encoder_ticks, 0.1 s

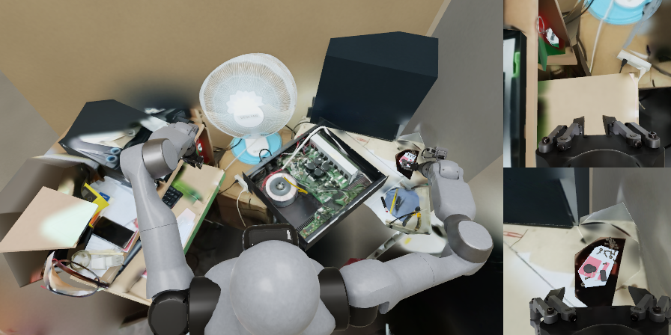R joints -2 18 -48 50 87 -31 -13, 570 -728 76, 60 -17 -78, -27 -96 1, 89. L joints 128 79 -39 -66 -140 36 16, 628 228 92, 15 -6 -99, -41 -91 0, 26. Camera -103 39 1257, 52 -4 -85, -8 -100 -1
2021,2257,1502,2615,3033,1690,1900,89,3503,2946,1608,1294,457,2456,2226,26

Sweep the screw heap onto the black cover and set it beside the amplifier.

done
